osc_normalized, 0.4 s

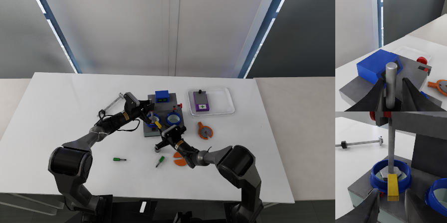R 350 41 106, 74 60 -29, 63 -77 1, 29. L 414 97 222, 66 -72 -19, -74 -67 0, 23. Camera -107 9 960, 55 1 -84, 4 -100 1

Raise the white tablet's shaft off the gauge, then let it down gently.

[0.001, -0.001, 0.000, 0.000, 0.000, 0.000, 0.40, 0.001, 0.000, -0.001, 0.002, 0.016, 0.001, 0.72]
